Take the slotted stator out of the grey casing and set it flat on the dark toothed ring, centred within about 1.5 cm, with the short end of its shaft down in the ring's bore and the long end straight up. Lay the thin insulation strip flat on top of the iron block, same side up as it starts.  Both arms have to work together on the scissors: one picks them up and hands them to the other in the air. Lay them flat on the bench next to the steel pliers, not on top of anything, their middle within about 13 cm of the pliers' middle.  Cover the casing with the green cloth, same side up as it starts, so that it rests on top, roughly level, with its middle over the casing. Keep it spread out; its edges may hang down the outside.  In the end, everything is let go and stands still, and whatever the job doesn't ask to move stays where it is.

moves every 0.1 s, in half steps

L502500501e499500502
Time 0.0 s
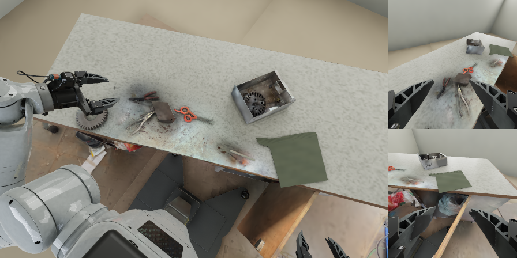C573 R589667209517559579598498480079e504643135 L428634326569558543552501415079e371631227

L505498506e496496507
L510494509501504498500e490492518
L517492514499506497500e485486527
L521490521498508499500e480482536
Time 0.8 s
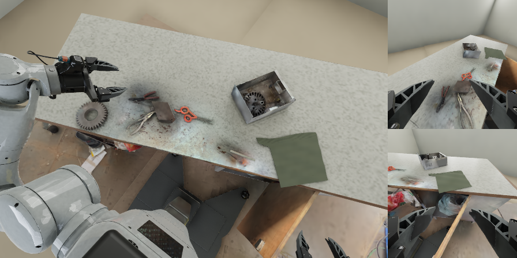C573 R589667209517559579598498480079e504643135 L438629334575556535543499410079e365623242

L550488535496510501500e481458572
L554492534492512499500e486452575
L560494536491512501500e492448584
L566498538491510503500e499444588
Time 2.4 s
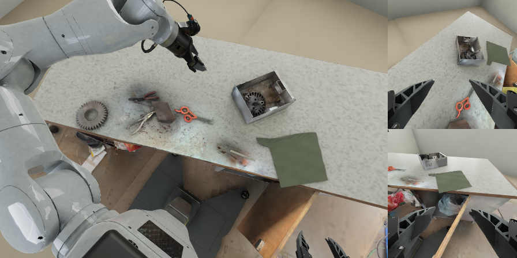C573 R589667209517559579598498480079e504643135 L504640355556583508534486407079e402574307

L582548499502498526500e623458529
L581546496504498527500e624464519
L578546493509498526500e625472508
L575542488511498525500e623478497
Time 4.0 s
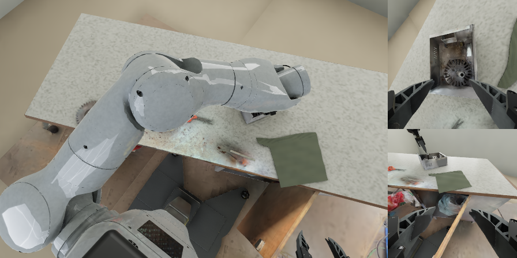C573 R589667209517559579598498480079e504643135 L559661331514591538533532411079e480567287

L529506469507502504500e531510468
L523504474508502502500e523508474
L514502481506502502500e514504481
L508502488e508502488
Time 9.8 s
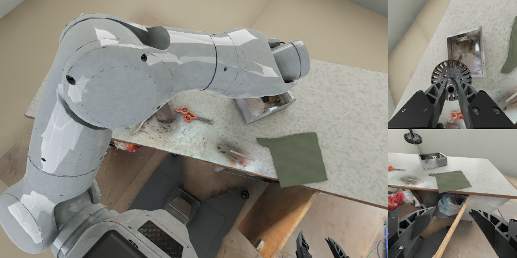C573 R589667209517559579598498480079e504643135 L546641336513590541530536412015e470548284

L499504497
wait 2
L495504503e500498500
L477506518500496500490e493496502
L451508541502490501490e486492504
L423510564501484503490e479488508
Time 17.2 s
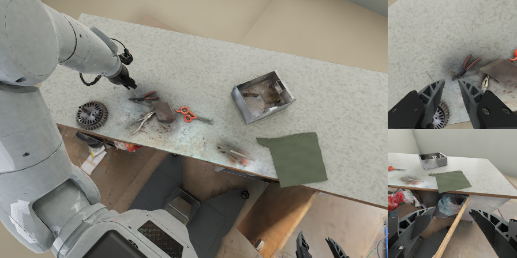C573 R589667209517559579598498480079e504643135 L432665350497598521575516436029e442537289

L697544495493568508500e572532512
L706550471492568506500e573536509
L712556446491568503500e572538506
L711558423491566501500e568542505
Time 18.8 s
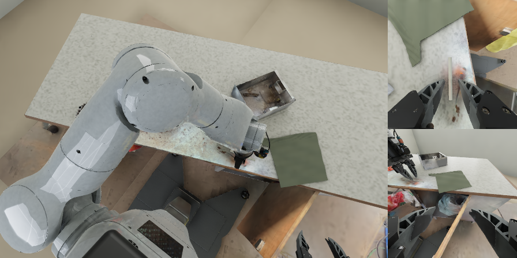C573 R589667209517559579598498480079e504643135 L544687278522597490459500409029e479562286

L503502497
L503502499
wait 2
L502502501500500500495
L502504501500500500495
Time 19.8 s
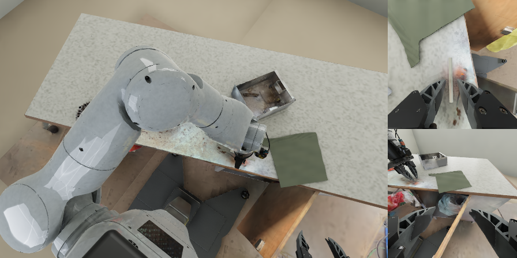C573 R589667209517559579598498480079e504643135 L544688278522597491459500409025e479564287

L503504499498498499500
L502504501
L501504503
L503506505500498500500
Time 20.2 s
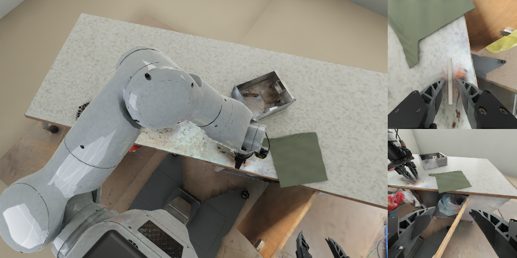C573 R589667209517559579598498480079e504643135 L545689278522597490460500409025e478565288

L503506505
L501504503
L500504500
L499506502e495510509
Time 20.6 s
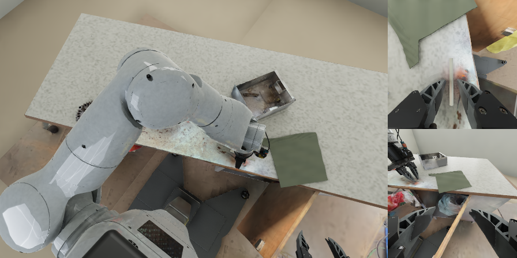C573 R589667209517559579598498480079e504643135 L545690278522597490460500408025e479566288

L499506502e494508511
L501504498
L501504498
L500500500
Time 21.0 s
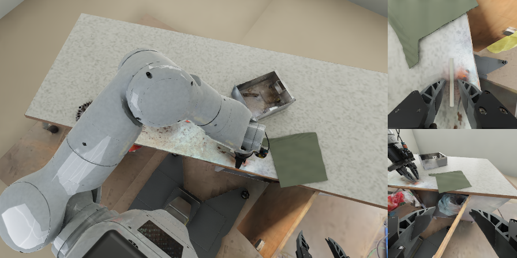C573 R589667209517559579598498480079e504643135 L545691278522597490460500408025e478567289

hold
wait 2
L500500500500500500475
L500500500500500500475
L500500500500500500489
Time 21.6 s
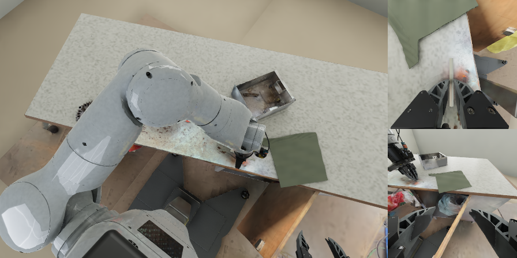C573 R589667209517559579598498480079e504643135 L545691278522597490460500408007e478567289

L500500500500500500494
L500500500500500500494
L500500500500500500494
L500488500
L500474500
L502450501
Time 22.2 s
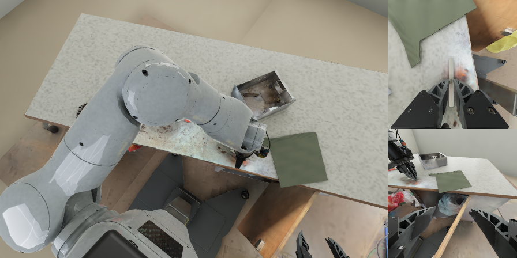C573 R589667209517559579598498480079e504643135 L545687278521597490460500408007e477565289

L502436501
L504442501
L504454499
L503476499
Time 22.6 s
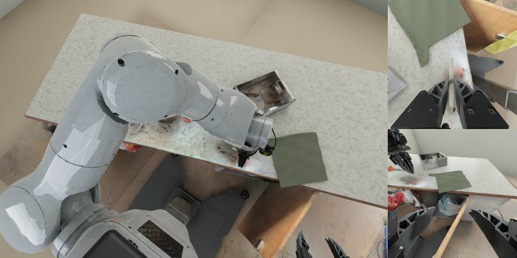C573 R589667209517559579598498480079e504643135 L545678278522597490460500408007e474559288

L503490499
hold
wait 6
L498500514503500499493e496498501
L489500549508502496493e487492506
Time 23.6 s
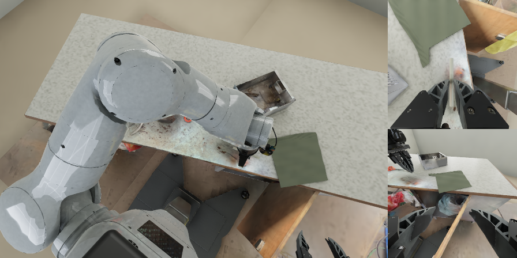C573 R589667209517559579598498480079e504643135 L545677280523597491460501409007e473557289

L469500597513504494493e472484514
L444500635517506493493e458478520
L416498658519510493493e446474525
L386496661518512497493e436472524
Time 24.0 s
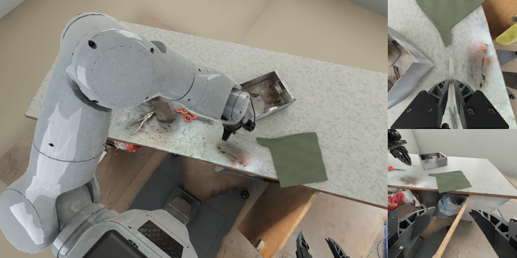C573 R589667209517559579598498480079e504643135 L536676303528596499454513412007e466554292

L355494651515514500493e428470523
L330496626509516505493e422472521
L308500594501516509493e419474516
L301504558493516510493e420478512
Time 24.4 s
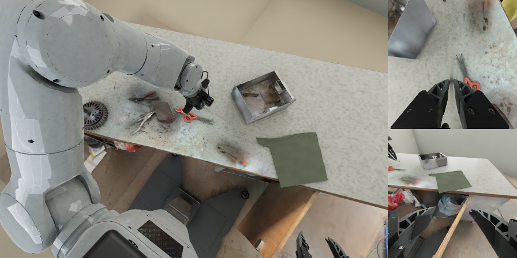C573 R589667209517559579598498480079e504643135 L499676329526596500440516421007e449548297

L306506524488514513493e425484510
L320506497486512512493e431486505
L350504477483510507493e442490503
L386502474486506506493e458494501
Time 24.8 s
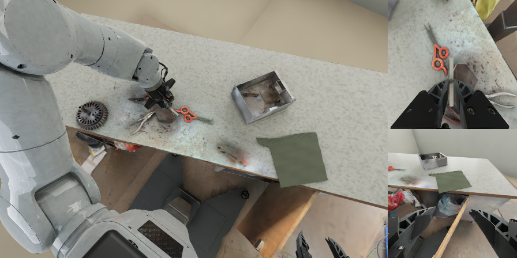C573 R589667209517559579598498480079e504643135 L465677327519597487432503426007e436546298

L430502482492504506493e475498500
L473500493e489500501
L494500498
hold
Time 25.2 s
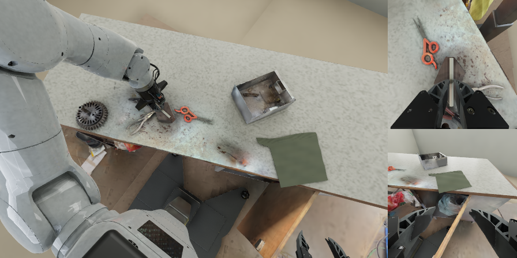C573 R589667209517559579598498480079e504643135 L460677326518597484432500427007e433545298

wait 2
L500510500e500506506
L503526499e506518514
L504530499e510522516
L503518499e505512510
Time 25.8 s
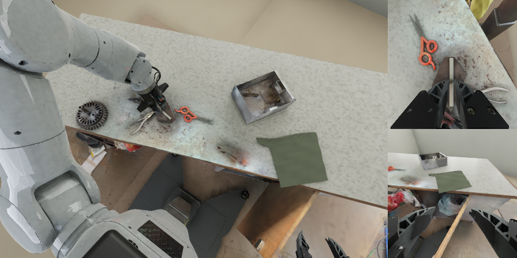C573 R589667209517559579598498480079e504643135 L460681325517597484431500427007e434548300

L502506501
hold
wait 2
L499500502500500500523
L499500502500500500523
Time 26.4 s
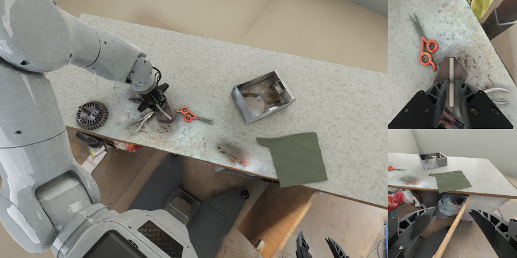C573 R589667209517559579598498480079e504643135 L460681326517597484431500427020e434548300

L500500500500500500517
hold
hold
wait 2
L500484500
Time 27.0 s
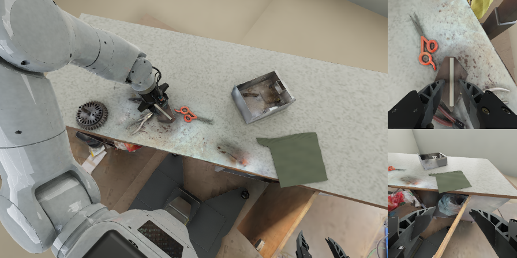C573 R589667209517559579598498480079e504643135 L460681326517597484431500427029e434548300

L501468498
L508440496
L514420494
L529408488
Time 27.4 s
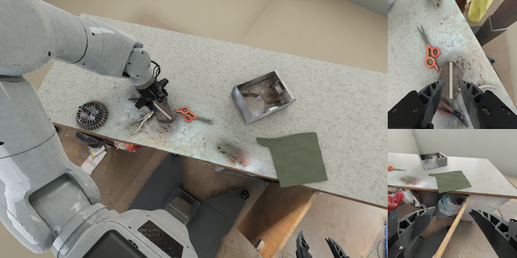C573 R589667209517559579598498480079e504643135 L462668324517597483431499427029e432540293

L540408481
L545412479
L542416480
L532434485
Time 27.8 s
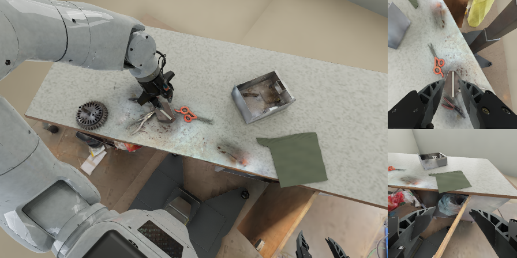C573 R589667209517559579598498480079e504643135 L470652319517597483432500427029e431531283

L525452489
L513476494
L507490498
hold
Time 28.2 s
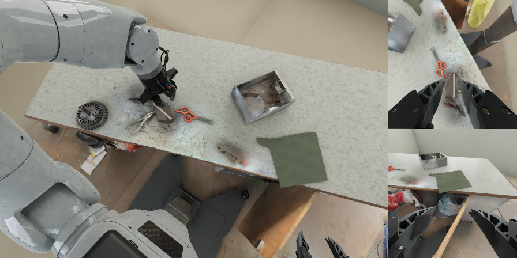C573 R589667209517559579598498480079e505643136 L472647318517597484431500427029e431529279

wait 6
R499502504e501502503
R497506516503498503500e504506508
R490510537508496507500e510514516
R486516556514492509500e514522523
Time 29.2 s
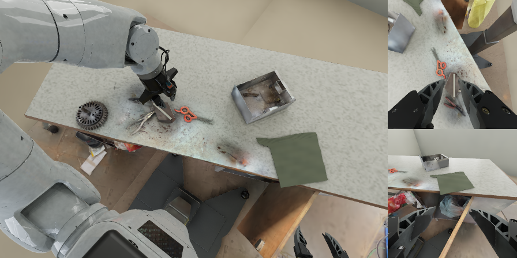C573 R588669214514556581598501482079e506645138 L472647318517597484431500427029e431529279

R481518574517488512500e519528533
R475520591519486514500e523532541
R467516611520484515500e527534548
R456514626522480516500e530536556
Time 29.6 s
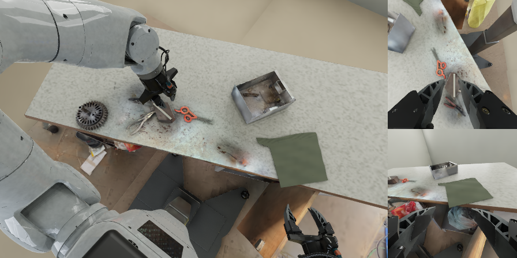C573 R582672233500546589599513494079e511651146 L472647318517597484431500427029e431529279

R445508640522474516500e536536566
R436500649522470516500e541534574
R422490658520466515500e544530579
R407482659519464512500e547526584
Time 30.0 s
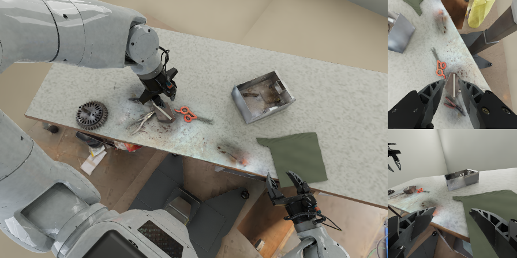C573 R568673263476532592596523517079e519658160 L472647318517597484431500427029e431529279

R393474659518460510500e547520589
R382470651515456507500e550512594
R375466643512454502500e553504597
R366466630509452497500e553496597
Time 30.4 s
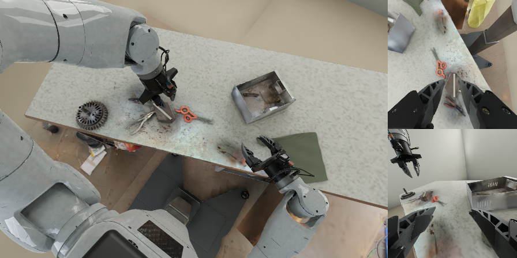C573 R543668293448522582585524548079e528659178 L472647318517597484431500427029e431529279

R362470611505452491500e551486596
R365478594502454486500e549478595
R371488576500454481500e550470594
R381500559497456478500e547462590
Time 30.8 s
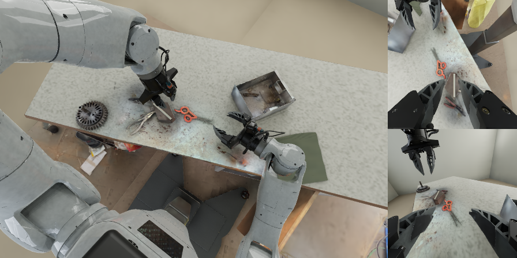C573 R516665310426528561567516573079e538655197 L472647318517597484431500427029e431529279

R398512545494460473500e544456585
R416524532493462468500e542452580
R438532522492466466500e538448573
R460540514491472463500e534446565
